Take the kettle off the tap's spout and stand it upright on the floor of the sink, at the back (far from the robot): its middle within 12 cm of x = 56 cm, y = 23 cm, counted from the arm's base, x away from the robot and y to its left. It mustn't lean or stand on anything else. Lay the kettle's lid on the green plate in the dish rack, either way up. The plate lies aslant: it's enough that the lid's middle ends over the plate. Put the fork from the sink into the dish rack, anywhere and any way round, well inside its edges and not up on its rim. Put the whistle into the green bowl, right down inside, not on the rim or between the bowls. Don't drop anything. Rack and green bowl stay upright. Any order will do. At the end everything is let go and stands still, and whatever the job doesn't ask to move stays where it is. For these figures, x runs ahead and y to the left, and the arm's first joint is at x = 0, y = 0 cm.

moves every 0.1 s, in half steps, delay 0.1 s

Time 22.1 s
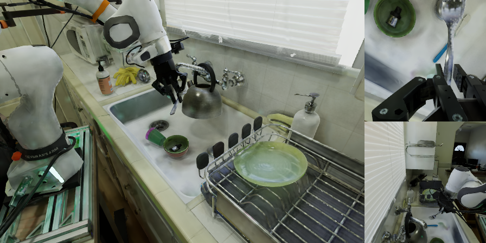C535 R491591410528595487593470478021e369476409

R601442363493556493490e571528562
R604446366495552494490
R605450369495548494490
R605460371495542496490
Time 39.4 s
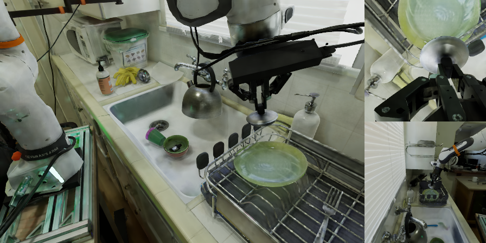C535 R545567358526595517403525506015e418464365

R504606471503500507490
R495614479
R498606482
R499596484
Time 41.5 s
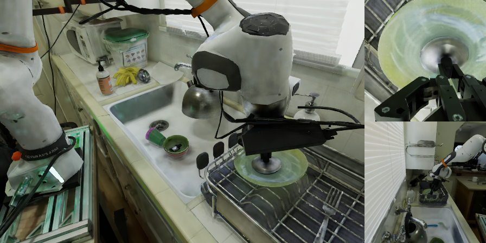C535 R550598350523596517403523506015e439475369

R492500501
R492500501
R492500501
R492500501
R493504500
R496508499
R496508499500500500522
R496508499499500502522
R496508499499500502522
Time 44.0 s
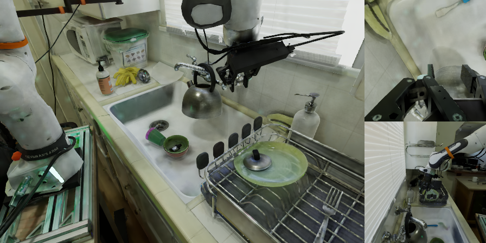C535 R539575407512594532404519478043e423466374

R428466668510470510500
R432468666509474509500
R437468666507478507500
R452476648505488506500
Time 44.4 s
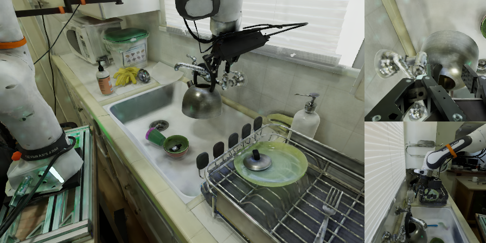C535 R529573433504593537408518464044e421466377

R467486631503496507500
R488496595
R508506567
R521508540499506502500
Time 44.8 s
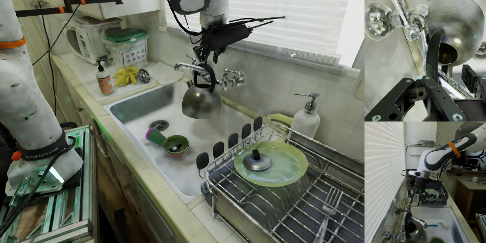C535 R521571451499592539411517459044e420466381

R525504523499506502500
R523498516499506502500
R519494514499506502500
R518492513500506500500
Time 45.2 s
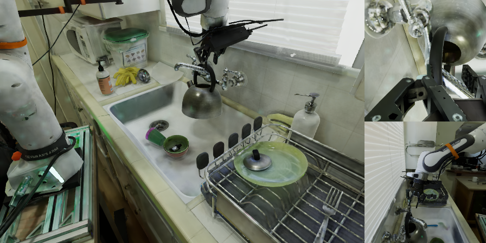C535 R522573454499592539410517459044e422468382

R516492512499506502500
R512494511
R507498507
hold
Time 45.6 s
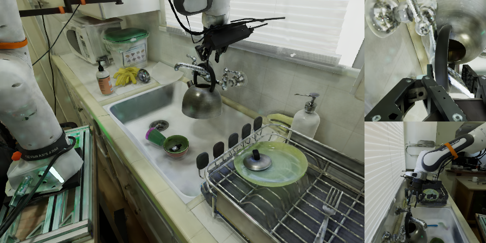C535 R523572455500592539409517461044e422468383

hold
R499500494
R496498495
R496498495
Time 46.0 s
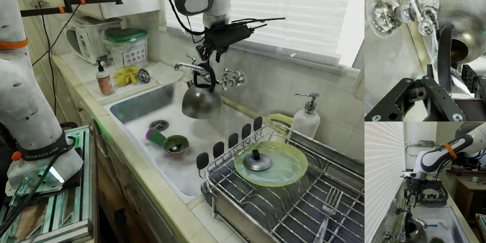C535 R524572456500592539409516462044e423468384

R495498496
R495498496
R497498498
hold
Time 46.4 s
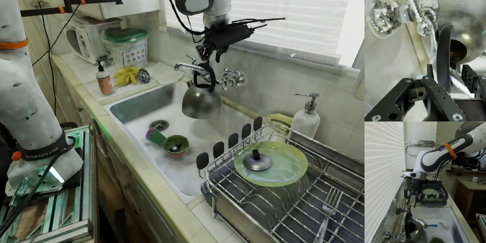C535 R524572455499592539409516461044e423468384

hold
R496510505
R496524512
R496542519
R496558526501500498500
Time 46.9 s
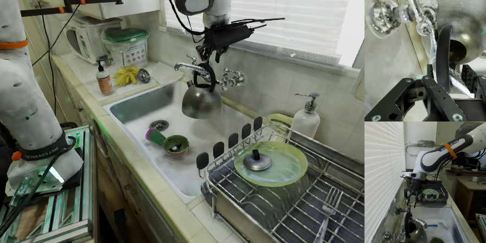C535 R523573456499592538409515461044e423469384

R499562529
R503558530504502495500
R505544524505502496500
R506528519506502495500
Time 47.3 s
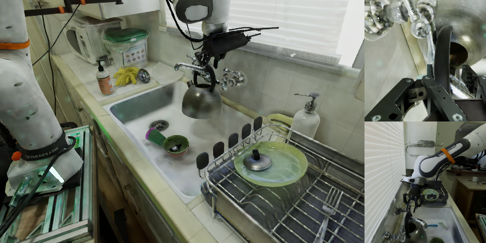C535 R522580458498593537409514460044e426471387

R508518513506500495500
R509512511506500495500
R507510510506500495500
R507510510506500495500
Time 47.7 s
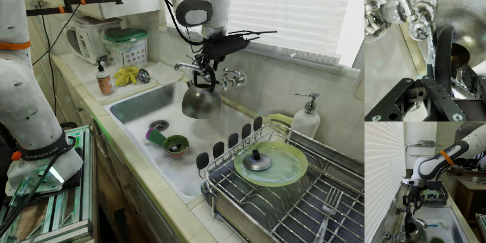C535 R522582459498593537409514460044e427471388

R507510510505500494460
R507510510505500494460
R507510510505500494460
R504512508504498495469
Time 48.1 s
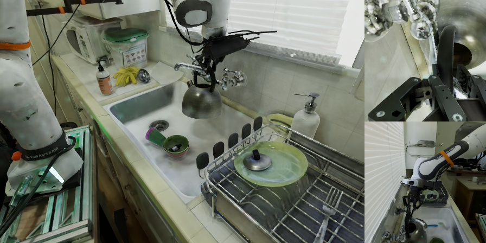C535 R523582460499593538409515461027e427471388

R499512504504498498477
R499512504502498497477
R499512504501500498477
R499510504
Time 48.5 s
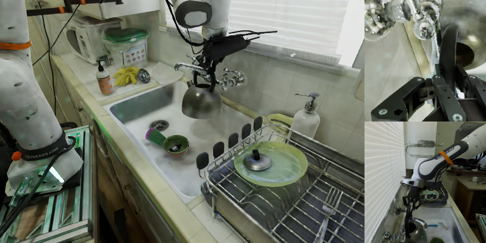C535 R523582460499592539409516461023e427472388

R499510504
R499510504
R499510504
R499510504
R499510504
R499510504
R499510504
R499510504
R499510504
R491502499
R485492494
R474480488
R463466483
R444454479500502500490
R429440476499506502490
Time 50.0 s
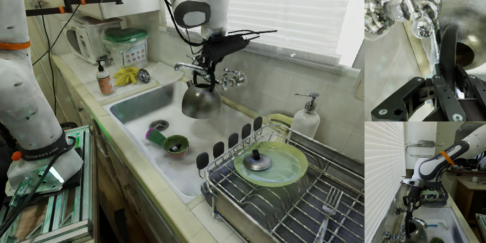C535 R522582460500592539409516461023e425471387

R419434479499512502490
R413432484500518500490
R401432490501526498490
R390436492501532498490
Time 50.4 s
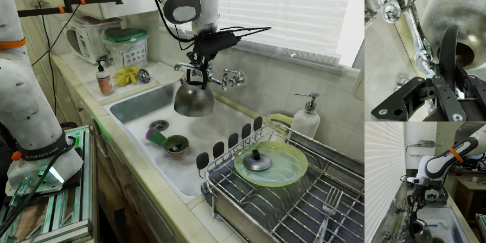C535 R513578459500592539408515465023e418467383

R372442489502540497490
R360446485504548495490
R358454479506540495490
R358460474507532493490
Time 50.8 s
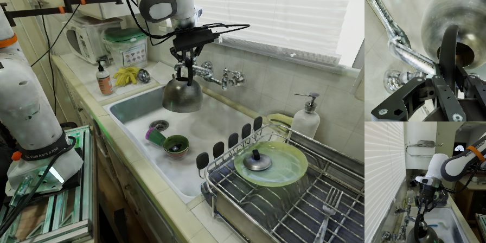C535 R498574460507592539403516481023e407462376

R379486469510516493490
R403510467510504493490
R430548467513494492490
R451578469513486492490
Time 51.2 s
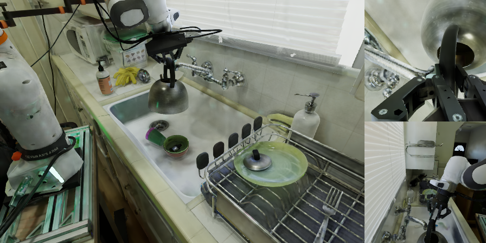C535 R480576458512590541402518489023e396460368

R482586477513484492490
R507586487511482491490
R555578510510482490490
R591570528511480488490
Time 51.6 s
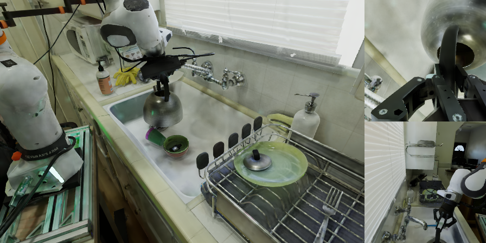C535 R474591453510588547404520482023e400460372

R619548547511482488490
R628532558513482492490
R609514557511488495490
R587500550511492498490
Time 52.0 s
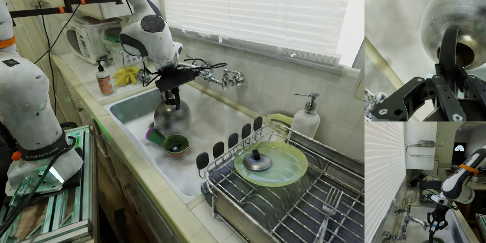C535 R486601454510586549406525475023e410464384

R557486541510496500490
R533478533510496500490
R520472527510496500490
R514470522510498500490
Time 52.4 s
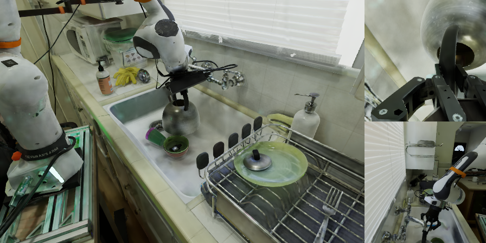C535 R494604457510586549407526473023e416468390

R510468520512498501490
R510470520512498501490
R510472517509498501490
R507476510507500500490
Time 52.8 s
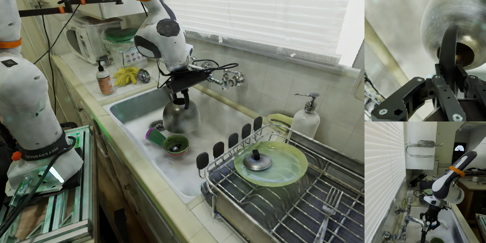C535 R494603459509585552407526473023e416468390

R502484504
R496490499
R494496498
R492500497
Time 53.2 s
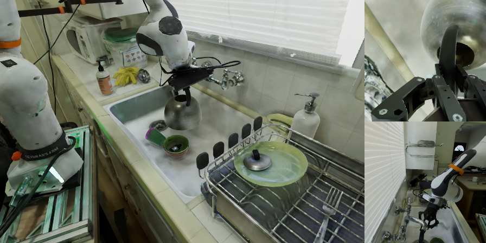C535 R496601460509584554407527474023e416468390

R491502496
R492502494
R494502495
R495500496
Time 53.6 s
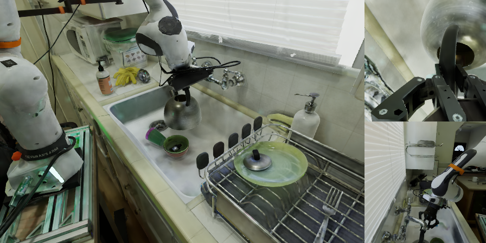C535 R495601460509584554407527474023e416467389

hold
hold
hold
hold
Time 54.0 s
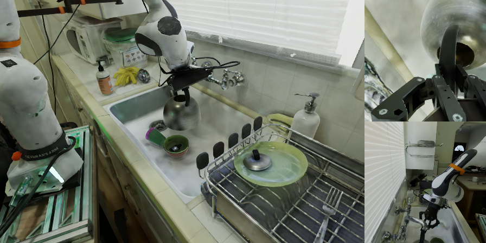C535 R495600460509584554407527474023e416467389

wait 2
R503518502
R506532505
R508550506
R513568507
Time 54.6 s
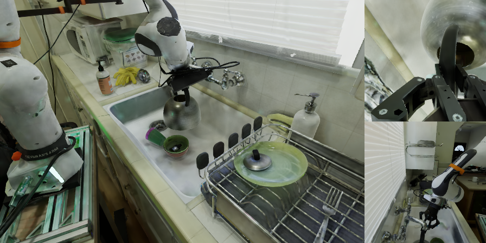C535 R495601460509583555407527474023e416467390

R517578507
R523582509
R525582510
R525582513
